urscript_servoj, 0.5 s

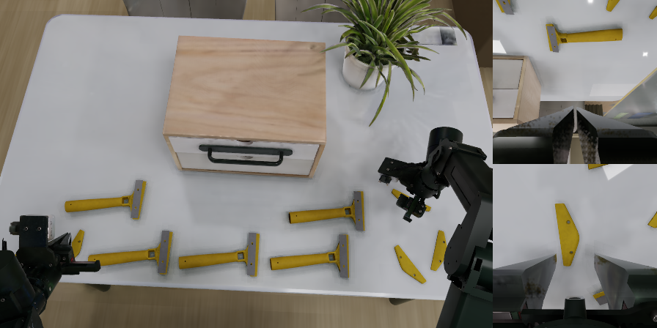R joints -17 150 111 -45 1 -73, 462 -399 46, 3 -1 -100, -83 55 -3, 48. L joints 19 72 21 11 15 12, 313 319 235, 75 0 -67, 0 100 1, 3. Camera 154 -14 969, 39 1 -92, 1 -100 -1
servoj([-0.3003, 2.6259, 1.9313, -0.7905, 0.0181, -1.2824]) # right
rq_move(111) # right
servoj([0.3346, 1.2645, 0.3668, 0.1916, 0.2562, 0.2072]) # left
rq_move(245) # left

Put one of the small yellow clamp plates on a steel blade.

servoj([-0.3264, 2.6906, 2.0506, -0.8748, 0.0145, -1.3866]) # right
rq_move(246) # left
